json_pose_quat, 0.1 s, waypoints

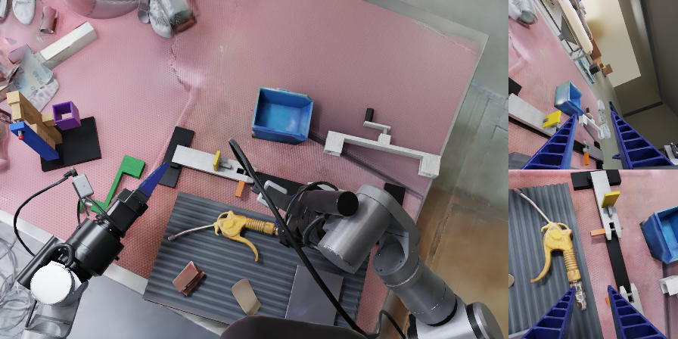R 371 -12 159, 25 43 -87, 94 -34 10, 44. L 412 237 214, 91 -42 -6, -13 -40 91, 47. Camera 137 17 1105, 31 4 -95, 13 -99 0
{"right": {"position": [0.371, -0.012, 0.159], "rotation": [0.106, -0.783, -0.565, -0.237], "gripper": 0.044}, "left": {"position": [0.412, 0.237, 0.214], "rotation": [0.487, 0.683, 0.252, 0.483], "gripper": 0.047}}

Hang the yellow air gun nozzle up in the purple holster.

{"right": {"position": [0.364, 0.008, 0.154], "rotation": [0.111, -0.762, -0.601, -0.214], "gripper": 0.043}, "left": {"position": [0.413, 0.237, 0.215], "rotation": [0.487, 0.683, 0.253, 0.483]}}
